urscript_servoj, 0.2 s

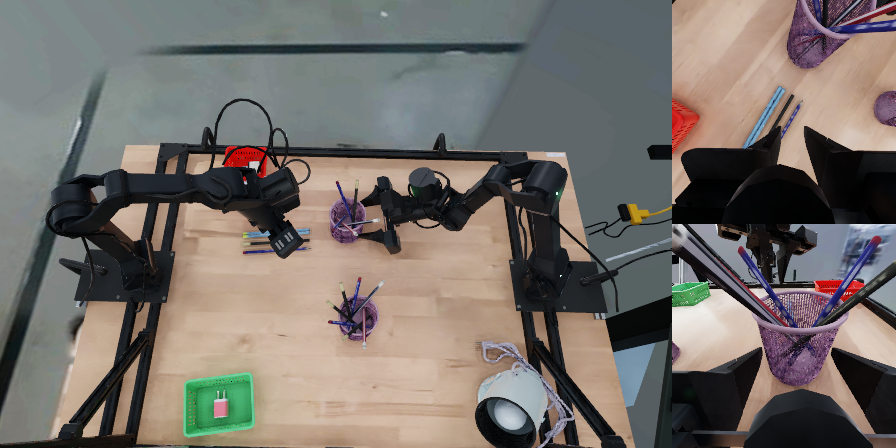R joints -31 117 38 55 -35 -14, 151 -41 51, -9 93 -35, 100 9 -3, 77. L joints 21 89 59 -41 4 -18, 101 140 93, 4 -33 -94, -80 -58 17, 25. Camera -292 24 1036, 40 -1 -92, 2 -100 2
servoj([-0.5399, 2.0459, 0.6628, 0.9633, -0.6160, -0.2475]) # right
rq_move(10) # right
servoj([0.3685, 1.5581, 1.0356, -0.7139, 0.0784, -0.3188]) # left
rq_move(176) # left

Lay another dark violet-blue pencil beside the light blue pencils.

rq_move(138) # right
servoj([0.3425, 1.6549, 1.2410, -0.8323, 0.0610, -0.5599]) # left
rq_move(174) # left
